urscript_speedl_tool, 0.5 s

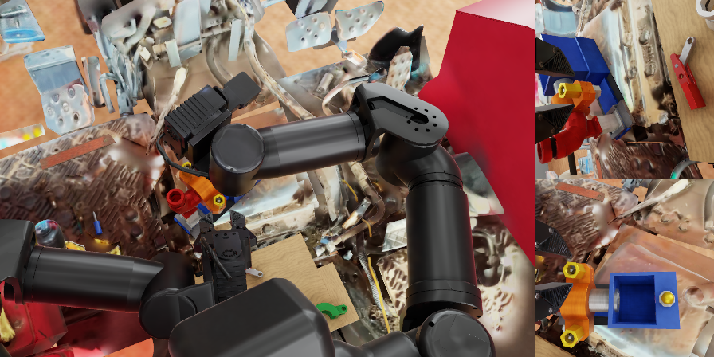R -151 884 468, -19 96 19, 68 27 -68, 29. L -88 923 363, -14 71 69, -99 -7 -13, 33. Camera 1167, 0 90 44, 100 0 0

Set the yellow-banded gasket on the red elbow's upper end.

speedl(in_tool([0.024, 0.033, -0.018, 0.20, 0.04, -0.52]), a=5) # right
rq_move(183) # right
speedl(in_tool([0.108, -0.012, -0.005, 0.01, 0.48, -0.17]), a=5) # left
rq_move(106) # left
